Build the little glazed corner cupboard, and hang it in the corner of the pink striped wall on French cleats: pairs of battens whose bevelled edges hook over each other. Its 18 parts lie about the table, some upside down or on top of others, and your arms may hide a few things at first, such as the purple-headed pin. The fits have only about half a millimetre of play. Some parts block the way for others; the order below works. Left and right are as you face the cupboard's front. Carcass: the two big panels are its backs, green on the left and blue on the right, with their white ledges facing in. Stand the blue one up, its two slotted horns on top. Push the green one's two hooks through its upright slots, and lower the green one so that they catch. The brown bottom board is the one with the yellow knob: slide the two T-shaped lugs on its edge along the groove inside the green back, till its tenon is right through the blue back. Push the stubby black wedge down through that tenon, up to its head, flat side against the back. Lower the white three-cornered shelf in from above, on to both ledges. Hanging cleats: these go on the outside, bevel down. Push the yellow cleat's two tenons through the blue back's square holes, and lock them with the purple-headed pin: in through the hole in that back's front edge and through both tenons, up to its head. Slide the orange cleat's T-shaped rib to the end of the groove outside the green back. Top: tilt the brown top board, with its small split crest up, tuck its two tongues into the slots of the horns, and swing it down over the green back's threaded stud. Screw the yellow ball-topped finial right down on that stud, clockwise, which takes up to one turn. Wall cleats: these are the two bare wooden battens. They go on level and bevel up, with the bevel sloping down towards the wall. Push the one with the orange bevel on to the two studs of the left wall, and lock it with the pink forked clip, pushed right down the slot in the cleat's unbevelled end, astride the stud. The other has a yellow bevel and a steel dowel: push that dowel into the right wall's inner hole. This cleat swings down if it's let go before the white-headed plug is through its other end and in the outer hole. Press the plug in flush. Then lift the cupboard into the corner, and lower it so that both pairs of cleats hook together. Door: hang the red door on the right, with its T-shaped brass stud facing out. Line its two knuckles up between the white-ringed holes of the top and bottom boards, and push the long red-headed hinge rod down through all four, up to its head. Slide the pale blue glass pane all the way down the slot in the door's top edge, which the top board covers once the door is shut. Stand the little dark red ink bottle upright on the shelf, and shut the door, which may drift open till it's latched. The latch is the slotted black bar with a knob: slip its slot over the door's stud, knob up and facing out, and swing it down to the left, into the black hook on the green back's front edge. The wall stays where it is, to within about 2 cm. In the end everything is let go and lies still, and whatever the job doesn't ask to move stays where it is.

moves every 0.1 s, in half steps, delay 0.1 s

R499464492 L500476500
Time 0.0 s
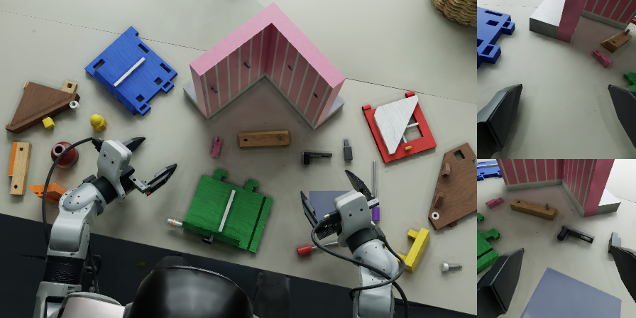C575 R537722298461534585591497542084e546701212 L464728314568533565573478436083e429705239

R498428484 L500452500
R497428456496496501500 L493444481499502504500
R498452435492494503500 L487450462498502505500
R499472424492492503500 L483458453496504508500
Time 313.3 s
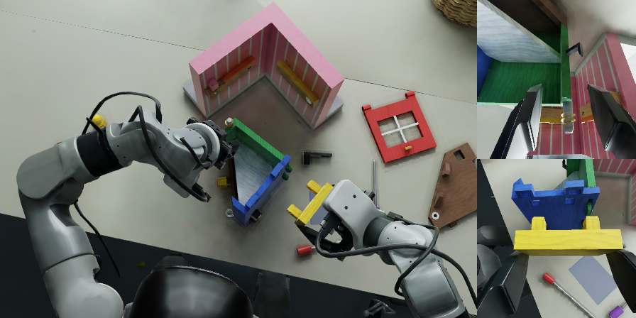C575 R528696281440567543562506578072e568663219 L494702312532587538422501563042e438663286

R491498480503500490490e499506492
R495500485501500491490e500506494
R497500491502500493490e499504496
R498502494e499504498
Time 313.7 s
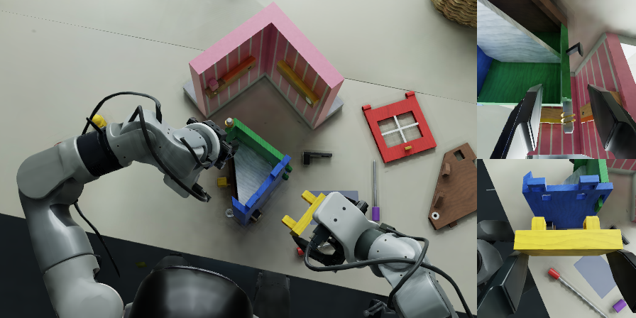C575 R526696278444571543562502578072e568663218 L494702312532587538422501563042e438663286

hold
hold
hold
hold
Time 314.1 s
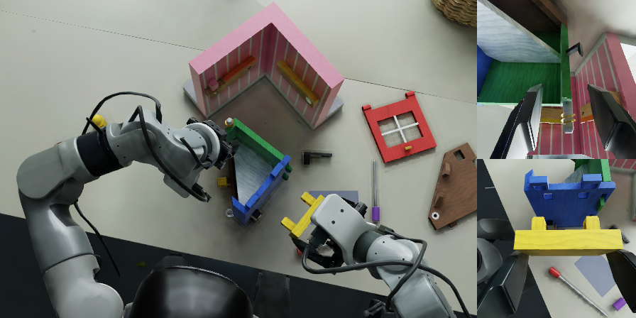C575 R526696277444571543562502579072e568663218 L494702312532587538422501563042e438663286

hold
R487516511
R477530519
R469538521
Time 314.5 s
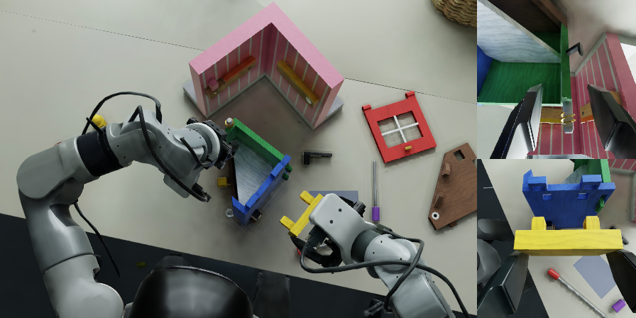C575 R525697280445571544561498579072e568663219 L494702312532587538422501563042e438663286

R473538514496500506490
R484528503493502505490
R489524504492502503490
R488516508
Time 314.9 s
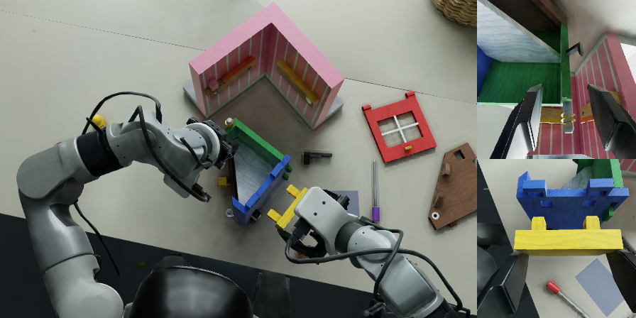C575 R521701282443570544561500579072e569662223 L494702312532587538422501563042e438663286

R486516509
R489518504
R492514507
R490512508
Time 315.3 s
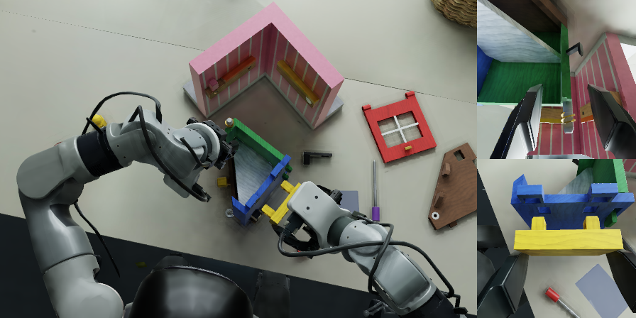C575 R518703284443570543561501579072e569666228 L494702312532587538422501563042e438663286

R490512508
R494510506
R499506503
hold
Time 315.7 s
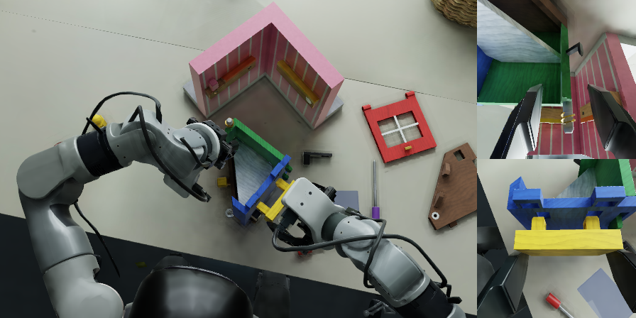C575 R517705285443571542561503579072e568668230 L494702312532587538422501563042e438663286

hold
hold
L505512507
L506522511
L505524513
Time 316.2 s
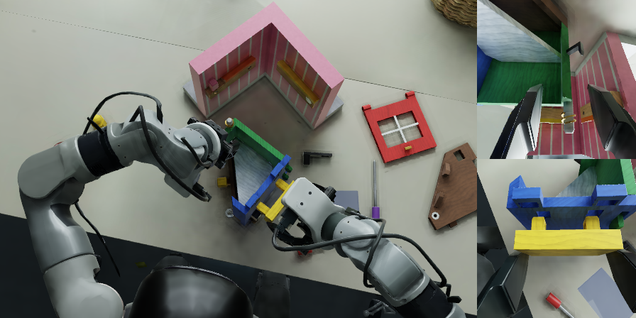C575 R517705285443571542561502579072e568668230 L495703313532586538422501563042e438664286

L502524512
L503522509
L502518506
L502516506
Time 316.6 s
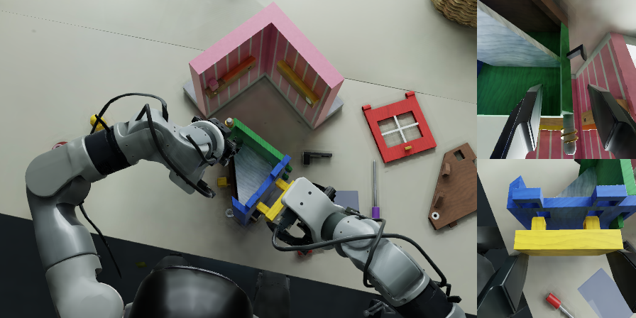C575 R517704285443571542561502579072e568668231 L495706315532586539422501562042e440666286

L502516506
L504520505
L502520506
L501514504
